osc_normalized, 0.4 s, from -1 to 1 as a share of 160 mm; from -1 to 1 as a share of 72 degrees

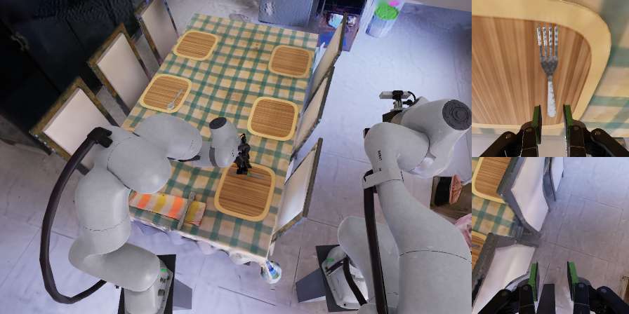R 347 -440 389, 48 0 -88, -1 -100 0, 39. L 420 -32 49, -8 -33 -94, 98 -22 0, 31. Camera -157 43 1134, 51 -2 -86, -5 -100 -1

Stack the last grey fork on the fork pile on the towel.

[0.000, 0.000, 0.000, 0.000, 0.000, 0.000, 0.10, -0.018, -0.051, -0.106, 0.000, 0.000, 0.000, 0.31]
